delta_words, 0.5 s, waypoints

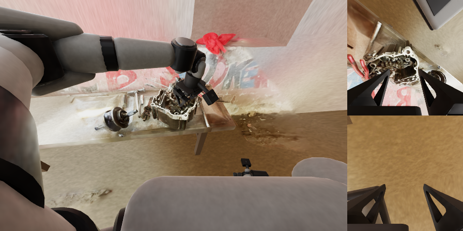R 419 784 223, 20 95 24, 98 -17 -14, 89. L 54 324 402, -12 98 13, -72 0 -70, 70. Base. Camera 515, 0 72 69, 100 0 0

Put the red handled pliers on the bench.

L right 0 tipaway 0 open 1 B524500486
